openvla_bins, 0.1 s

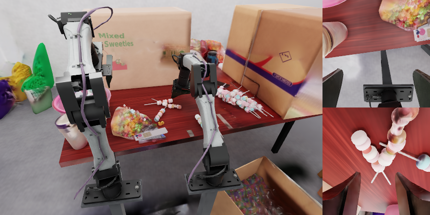R 75 -79 1068, -10 70 71, -10 70 -71, 43. L -252 -91 698, -6 46 89, 99 -5 9, 87. Camera 637, 0 -82 -58

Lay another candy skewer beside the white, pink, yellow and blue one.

128 129 129 127 128 128 129 128 128 128 128 128 128 255
